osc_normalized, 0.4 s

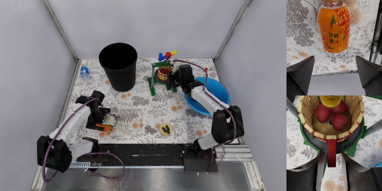R 404 -157 172, 75 36 -56, 43 -90 0, 33. L 157 294 101, -1 -5 -100, -98 19 0, 80. Camera -177 8 961, 51 1 -86, 1 -100 -1

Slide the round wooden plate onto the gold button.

[-0.210, -0.093, 0.155, -0.005, 0.004, -0.001, 0.22, 0.000, 0.000, 0.000, 0.000, 0.000, 0.000, -0.83]
